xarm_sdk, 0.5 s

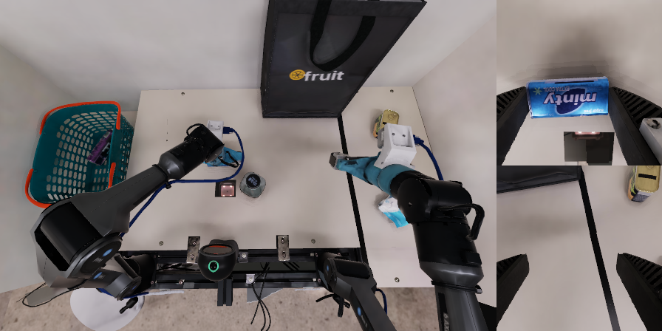R 277 -332 321, 54 -10 -84, -17 -99 1, 93. L 329 57 179, 19 1 -98, -6 -100 -3, 79. Camera 112 -43 812, 30 0 -95, -1 -100 0
right.set_servo_cartesian([277.4, -332.5, 320.9, 179.2, -33.3, -9.5])
right.set_gripper_position(847)
left.set_servo_cartesian([328.8, 57.1, 178.8, -178.5, -10.9, -3.5])
left.set_gripper_position(721)

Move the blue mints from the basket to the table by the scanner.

right.set_servo_cartesian([277.6, -332.2, 321.0, 179.4, -33.2, -9.6])
right.set_gripper_position(849)
left.set_servo_cartesian([328.3, 52.6, 165.6, -178.6, -11.0, -3.8])
left.set_gripper_position(350)
